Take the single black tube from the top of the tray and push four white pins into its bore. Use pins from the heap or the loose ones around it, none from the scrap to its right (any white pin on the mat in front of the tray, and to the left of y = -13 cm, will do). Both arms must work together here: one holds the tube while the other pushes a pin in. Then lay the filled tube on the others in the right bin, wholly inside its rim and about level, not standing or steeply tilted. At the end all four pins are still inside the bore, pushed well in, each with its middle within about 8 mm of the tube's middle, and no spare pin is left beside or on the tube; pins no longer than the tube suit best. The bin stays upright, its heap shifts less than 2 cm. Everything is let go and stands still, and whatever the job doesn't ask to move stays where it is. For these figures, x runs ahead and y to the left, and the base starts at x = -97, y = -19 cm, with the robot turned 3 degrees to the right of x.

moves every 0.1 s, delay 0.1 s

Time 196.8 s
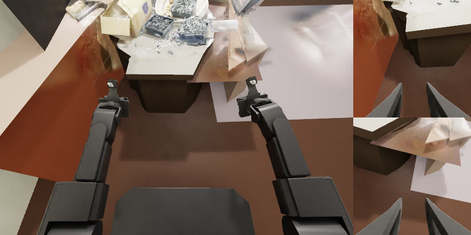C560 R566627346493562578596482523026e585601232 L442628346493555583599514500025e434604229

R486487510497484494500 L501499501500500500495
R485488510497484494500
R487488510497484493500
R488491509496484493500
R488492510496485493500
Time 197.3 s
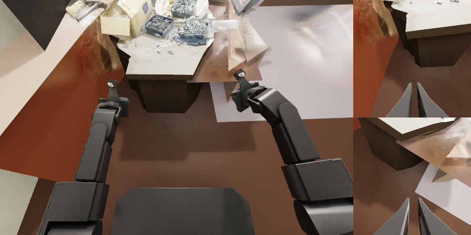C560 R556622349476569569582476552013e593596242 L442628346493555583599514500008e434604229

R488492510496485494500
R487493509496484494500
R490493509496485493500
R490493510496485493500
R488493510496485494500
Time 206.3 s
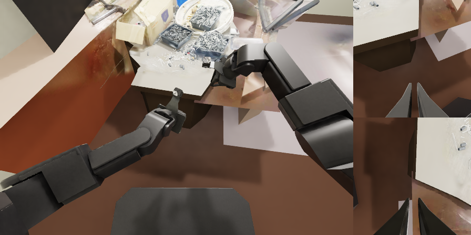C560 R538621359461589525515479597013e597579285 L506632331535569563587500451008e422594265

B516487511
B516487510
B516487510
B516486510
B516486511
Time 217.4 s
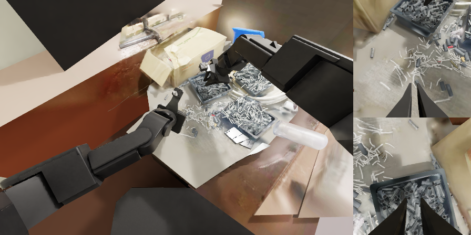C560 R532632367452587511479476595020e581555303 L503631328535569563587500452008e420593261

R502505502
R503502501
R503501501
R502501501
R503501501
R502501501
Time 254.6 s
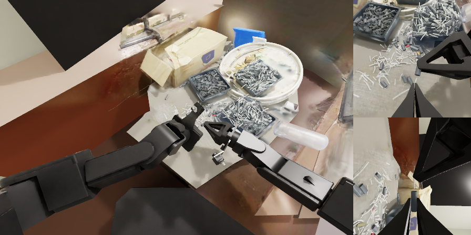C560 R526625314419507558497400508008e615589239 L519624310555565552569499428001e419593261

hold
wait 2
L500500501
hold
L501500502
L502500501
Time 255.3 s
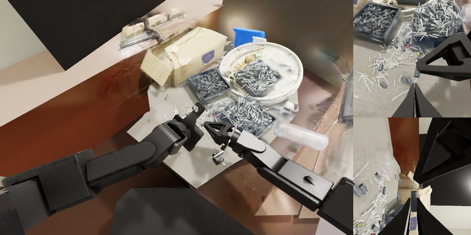C560 R526625314419507558497400508008e615589239 L520624310555565553569500428001e420593262

L504500502
L505500502
L507499503
L507499502
L508499503
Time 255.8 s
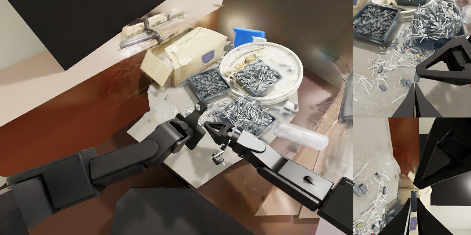C560 R526625314419507558497400508008e615589239 L521623311555565553569500428001e422593263

L507500502
L504500501
hold
hold
hold
L501500499500501500514
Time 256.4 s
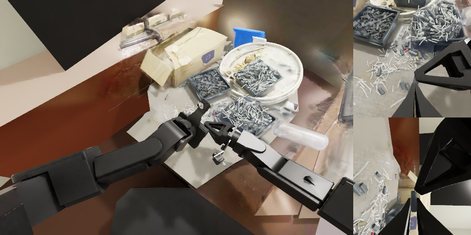C560 R526625314419507558497400508008e615589239 L523623312555565553569500428001e424593264

L501500499500501500509
L501500499500500500506
hold
hold
hold
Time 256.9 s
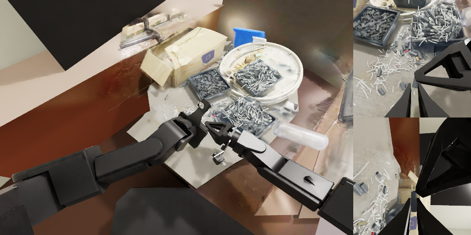C560 R526625314419507558497400508008e615589239 L523623312555565553569500428010e423593264

L487494495
L475488491
L469492506
L468504522
L473507532
L474519526501497502505
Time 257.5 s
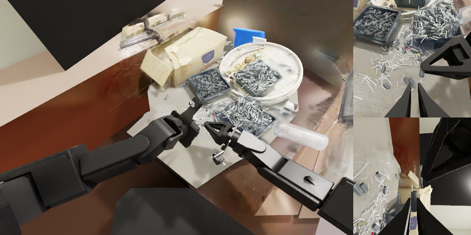C560 R526625314419507558497400508008e615589239 L517621313558564550567498426010e417590263

L476531514501498502505
L476540504498498503500
L479544500497498503500
L483541499498499502500
L485538497497499503500
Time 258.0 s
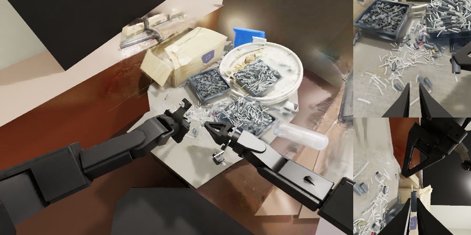C560 R526625314419507558497400508008e615589239 L512632319558562553568500426014e415589263

L488530496497499503500
L494522499
L498517502
L502515503
L505511503
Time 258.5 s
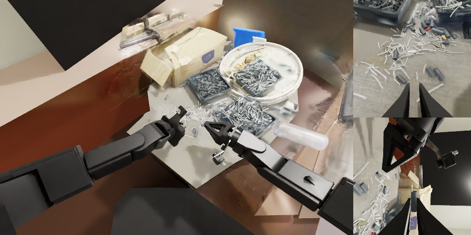C560 R526625314419507558497400508008e615589239 L508643320555564553568501427014e415590262

L504509502
L502508504
L502507504
L503506505
L502504504
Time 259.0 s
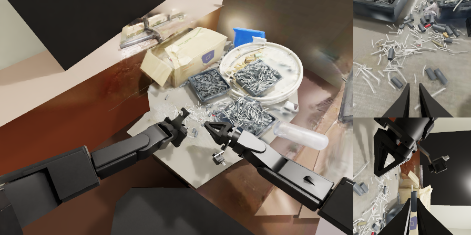C560 R526625314419507558497400508008e615589239 L510647321555565552568500427014e418591262

L501501503
hold
L500499502
L500499502
L500499502
hold
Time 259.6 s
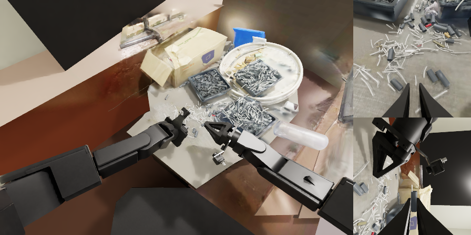C560 R526625314419507558497400508008e615589239 L511647322555565552568500427014e419592263

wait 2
L502502501
L504505501
L505506501
L504506500
L502505501
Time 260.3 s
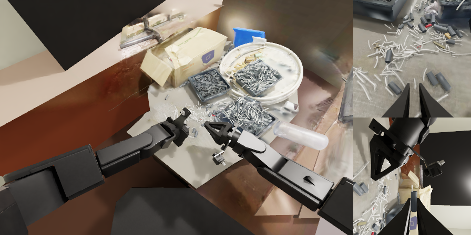C560 R526625314419507558497400508008e615589239 L512649322556565552568500427014e421592264

L501505502
L501503501
hold
hold
hold
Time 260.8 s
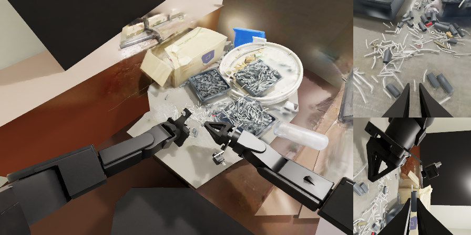C560 R526625314419507558497400508008e615589239 L513650323556565552568500427014e422592264

L500501500500500500495
L500501500500500500495
L500501500500500500495
L499501500500500500495
L499501500500500500495
hold
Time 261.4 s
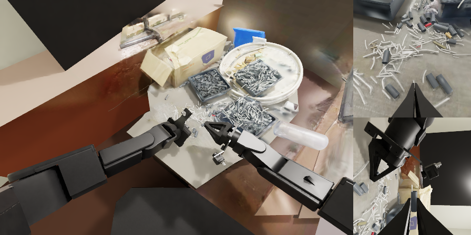C560 R526625314419507558497400508008e615589239 L513650323556565552568500427000e422592264

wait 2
L497485500500501500500
L496469499500503500500
L496455488501508499500
L493451479502513499500
L492452472502515498500
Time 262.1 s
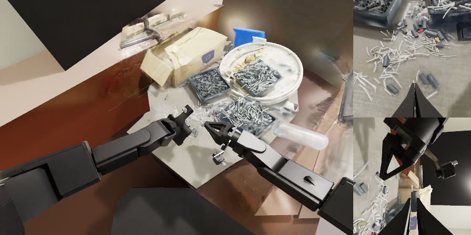C560 R526625314419507558497400508008e615589239 L513641319559566546562499422000e417589265

L493453469502515498500
L495455469501515499500
L496455470502515499500
L503472486502509498500
L507490497501504499500
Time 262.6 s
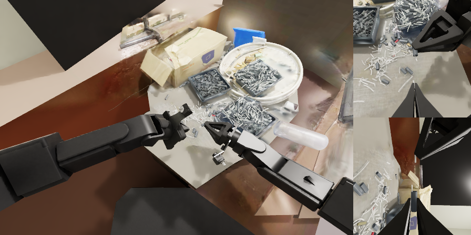C560 R526625314419507558497400508008e615589239 L511622306569565532542500409000e406581266

L509502502
L511502503
L510500503
L507500503
L507501503
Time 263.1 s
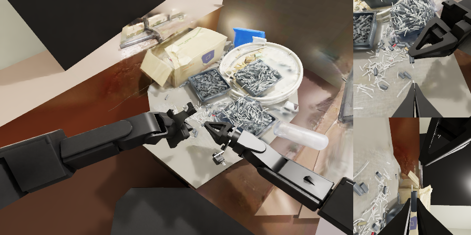C560 R526625314419507558497400508008e615589239 L514622307570565530540500408000e408581268

L509500502
L508500502
L506499501
L503498500
L502498499
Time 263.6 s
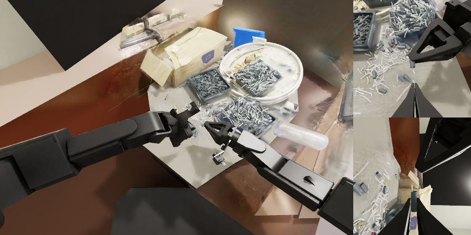C560 R526625314419507558497400508008e615589239 L516623308570565530540499408000e410581269

L502497499
L502497499
L502497499
L502497499
L502498500
L502498500
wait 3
L503501501
L505501503
L507501503
L504502503
L503504504
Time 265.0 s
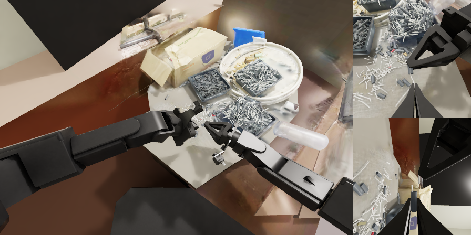C560 R526625314419507558497400508008e615589239 L519622309571564530539500408000e412582270

L504504505
L503503505
L501502503
L498503501
L498502501
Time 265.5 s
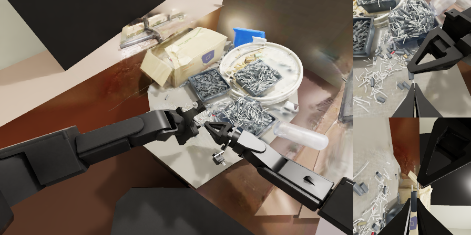C560 R526625314419507558497400508008e615589239 L521623310570564530539500408000e414583271

L498502501
L498502501
L498502501
L498501501
hold
hold
L500501501
L500502501
L500502501
L501501501
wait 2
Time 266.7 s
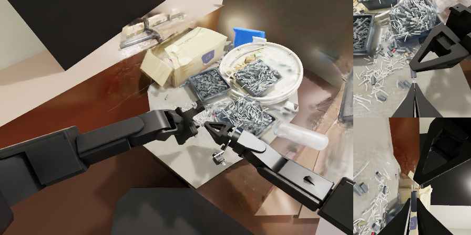C560 R526625314419507558497400508008e615589239 L520624310570565530540500408000e414583271

L502499499
L502498499
L502499500
L502499500
L502499500
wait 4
L501500500
L501500500
L502500501
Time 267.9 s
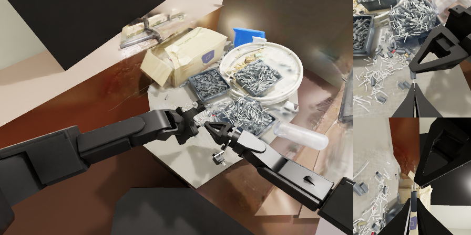C560 R526625314419507558497400508008e615589239 L521624310570565530540500408000e414583272

L503501502
L504501503
L505500503
L506499504
L505499504
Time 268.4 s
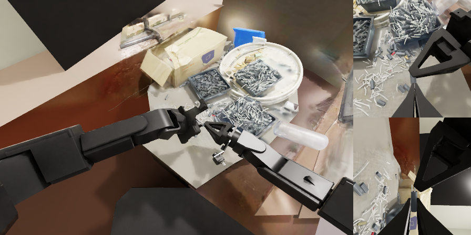C560 R526625314419507558497400508008e615589239 L523624311570565530540500408000e416583272

L503500502
hold
L501500500500499500506
hold
hold
hold
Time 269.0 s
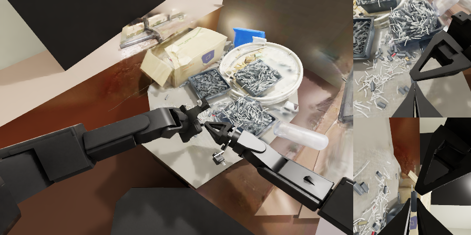C560 R526625314419507558497400508008e615589239 L524624312570565530540500408001e417583273

hold
L501500499500500499514
L501500499500500499511
L500500500500500500507
hold
hold
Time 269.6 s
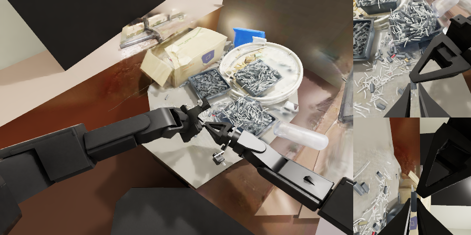C560 R526625314419507558497400508008e615589239 L524623312570564530540500408011e416583273

hold
L486494496
L473487492
L468493506
L470502525
L476506537
L478509540501490502500
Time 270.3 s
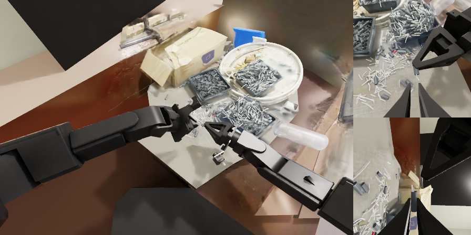C560 R526625314419507558497400508008e615589239 L518622313572564528537498407011e411581272

L481514535501482502500
L488518525499480501500
L496521517498481500500
L501518519499482499500
L498517521499482499500
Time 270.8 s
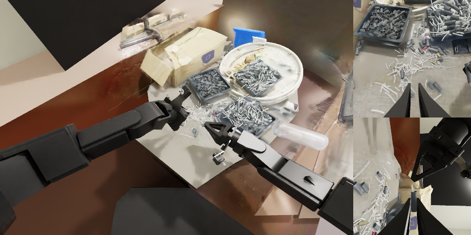C560 R526625314419507558497400508008e615589239 L511628328559564548563500422011e414584271

L495519522499481500500
L495520521499481500500
L497520520499482500500
L496520521499481500500
L495520522499481500500
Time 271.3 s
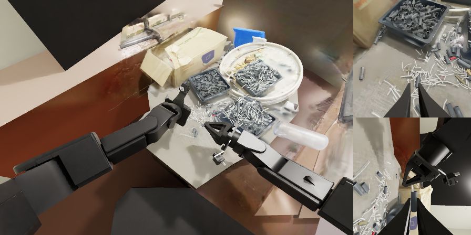C560 R526625314419507558497400508008e615589239 L510636339541564565585500447011e426591269

L497520518499483500500
L497515511499488500500
L499514508498495500500
L498513509
L498512511
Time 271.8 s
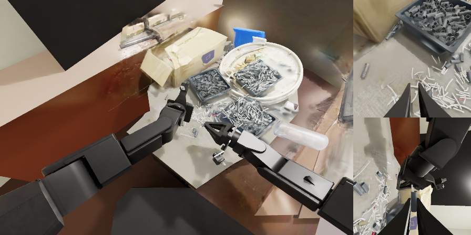C560 R526625314419507558497400508008e615589239 L509642346528564571593500464011e436595268

L500508511
L501503511
L500501512
L500502511
L500503511
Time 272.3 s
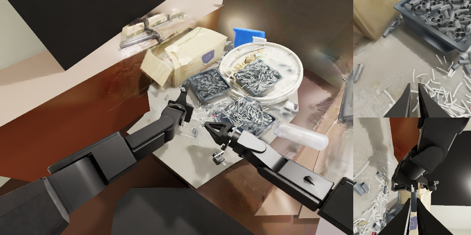C560 R526625314419507558497400508008e615589239 L510647348527565571593500464011e439595270

L500501509
L499499507
L499497506
L499497505
L499496505
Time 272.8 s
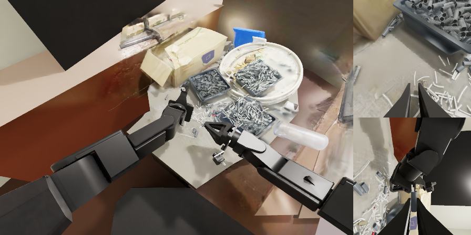C560 R526625314419507558497400508008e615589239 L510648349527565571594500465011e440595270

L499496505
L500497504
L500498503
hold
hold
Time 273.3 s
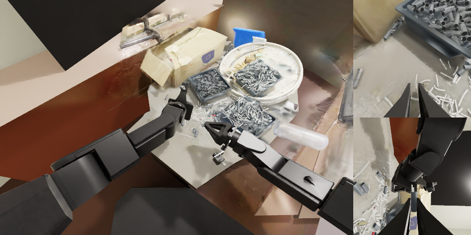C560 R526625314419507558497400508008e615589239 L510647351527565571594500465011e440595271

hold
L501502501
L501505501
L502506501
L501506501
L501506502
L501506503
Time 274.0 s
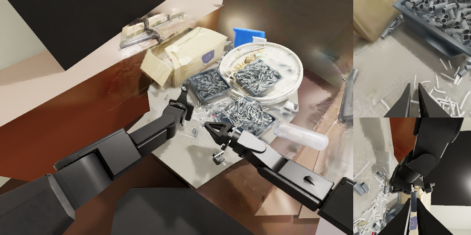C560 R526625314419507558497400508008e615589239 L511649351527565571594500465011e442595271

L500504502
hold
hold
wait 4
L499501499500500501495
L499501500500500501495
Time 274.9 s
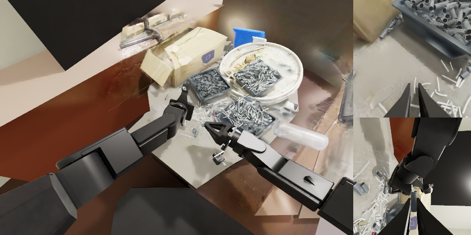C560 R526625314419507558497400508008e615589239 L511650352527565571594500465009e443595272

L500501500500500500495
hold
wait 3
L499485497500502501500
L498469495500505501500
L499464483503509499500
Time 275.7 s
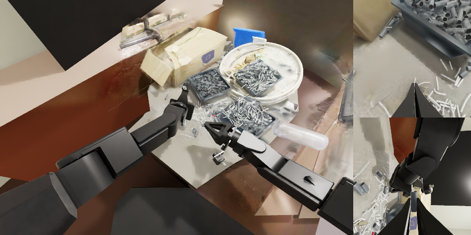C560 R526625314419507558497400508008e615589239 L512649351527567569593499464001e442594272

L496470474504511499500
L498479468502511500500
L501484461500511500500
L501483459501512499500
L498483463502511499500
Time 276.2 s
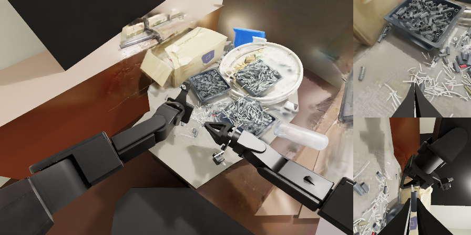C560 R526625314419507558497400508008e615589239 L511637340538565566587499451001e429593269

L496484463501510500500
L499483460500511500500
L500482462500511499500
L498483462501511500500
L497483460501511500500
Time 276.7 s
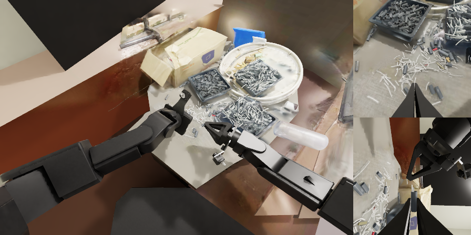C560 R526625314419507558497400508008e615589239 L511629325548565559578500437001e419591264

L498484461500510500500
L499484461500510500500
L500483463501511499500
L498486465500510499500
L496491474500507500500
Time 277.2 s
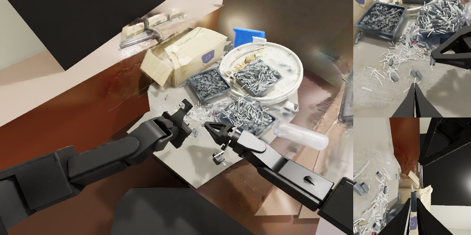C560 R526625314419507558497400508008e615589239 L511622310557564551567500426001e411588261

L504497486500504500500
L509502494
L511503497
L513502499
L511501498
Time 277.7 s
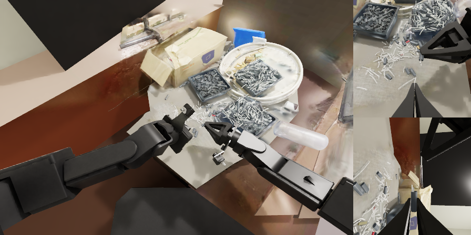C560 R526625314419507558497400508008e615589239 L512622307559565549564500423001e411588260

L508501500
L509500501
L509500502
L509500502
L506499500
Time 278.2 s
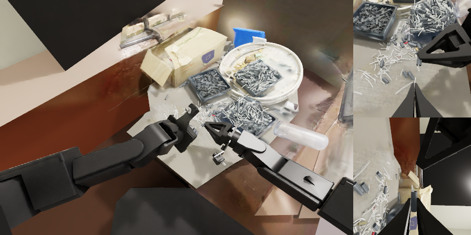C560 R526625314419507558497400508008e615589239 L515623308559565548564499423001e414589262

L504498499
L504496498
L503496498
L504496498
L503497498
L503497499
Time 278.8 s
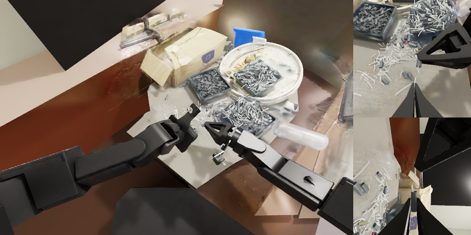C560 R526625314419507558497400508008e615589239 L516624308559565548564500423001e415589262

L501498499
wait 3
L503500500
L506501501
L506502502
L505502503
L503504505
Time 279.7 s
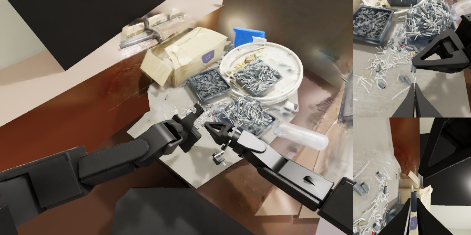C560 R526625314419507558497400508008e615589239 L519622308560564548563500422001e416590263

L502504505
L501504503
L498504502
L498504502
L498504501
L498504502
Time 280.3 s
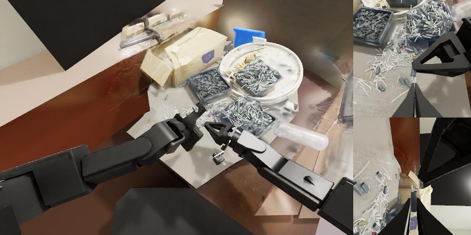C560 R526625314419507558497400508008e615589239 L520623309560564548563500422001e418590264

L498503501
L499502501
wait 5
L500501501
L501501501
hold
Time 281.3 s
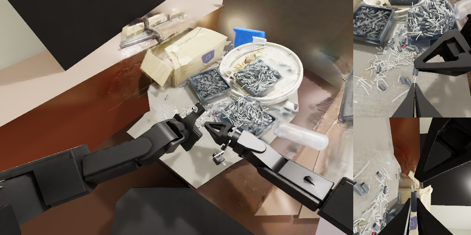C560 R526625314419507558497400508008e615589239 L520624309559565548563500423001e418590264

L503500501
L503500501
L504499502
L505499503
L507499503
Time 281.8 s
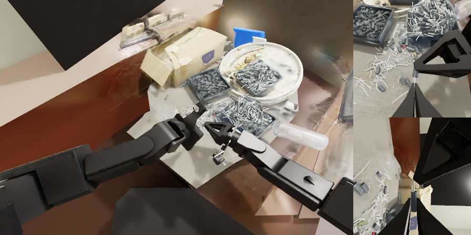C560 R526625314419507558497400508008e615589239 L521624310559565548563500423001e419591264

L507499503
L507499503
L507499504
L506500502
L503500501
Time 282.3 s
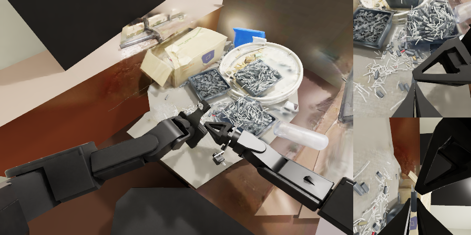C560 R526625314419507558497400508008e615589239 L524624312559564548563500423001e421591266

hold
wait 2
L501500499500501500509
L501500499500501500509
L501500499500501500508
hold
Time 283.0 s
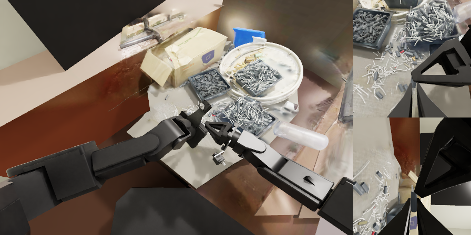C560 R526625314419507558497400508008e615589239 L524624312560564548563500422007e421591266

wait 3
L487494497
L475487493
L468491506
L467500522
L473503531
